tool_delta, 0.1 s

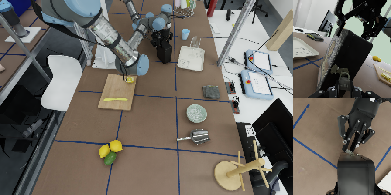R 147 860 1134, 4 100 2, 86 -5 50, 70. L 106 949 1199, 16 21 -96, -89 -39 -23, 26. Camera 1013, 0 82 57, 100 0 0

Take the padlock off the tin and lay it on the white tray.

R499498501501500500486 L502504497486489470488
